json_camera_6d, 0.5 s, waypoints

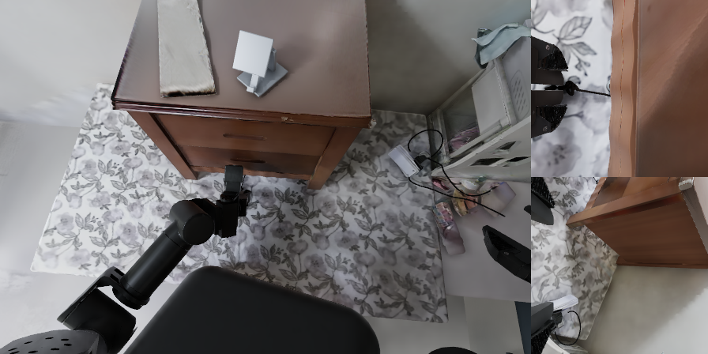R 433 68 502, -31 -52 80, 92 -38 11, 82. L -88 55 932, 4 -20 98, 100 8 -2, 6. Camera 931, 0 -31 -95
{"right": {"position": [0.433, 0.068, 0.502], "rotation": [-0.245, -0.766, -0.594, 0.920, -0.378, 0.107], "gripper": 0.082}, "left": {"position": [-0.088, 0.055, 0.932], "rotation": [0.074, -0.977, -0.199, 0.996, 0.081, -0.025], "gripper": 0.006}}

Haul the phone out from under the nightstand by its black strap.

{"right": {"position": [0.433, 0.068, 0.502], "rotation": [-0.245, -0.766, -0.594, 0.920, -0.378, 0.107], "gripper": 0.082}, "left": {"position": [-0.090, 0.058, 0.911], "rotation": [0.063, -0.975, -0.212, 0.997, 0.070, -0.027], "gripper": 0.001}}
